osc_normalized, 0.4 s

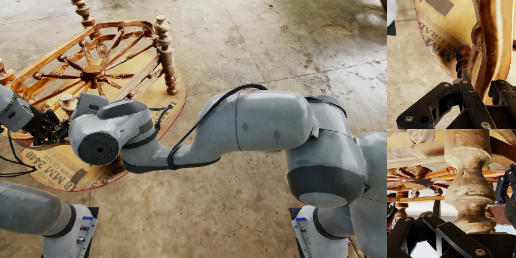R 274 363 363, 62 56 -55, -67 74 0, 81. L 246 463 260, 4 -24 -97, 99 10 1, 23. Camera -108 -8 906, 51 1 -86, 1 -100 -1

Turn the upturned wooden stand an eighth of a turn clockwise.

[-0.001, 0.001, -0.001, 0.011, 0.004, 0.097, -0.84, 0.000, 0.000, 0.000, 0.000, 0.000, 0.000, 1.00]
